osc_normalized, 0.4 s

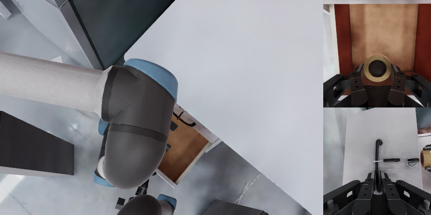R 81 -29 189, 95 9 -29, 30 -11 95, 8. L 217 -20 309, 7 -3 -100, -34 -94 0, 48. Camera 60 -102 1585, 21 8 -97, 36 -93 0

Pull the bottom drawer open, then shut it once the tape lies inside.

[0.000, -0.003, 0.000, 0.000, 0.000, 0.000, 0.99, -0.008, -0.010, -0.114, 0.000, 0.000, 0.000, 0.81]
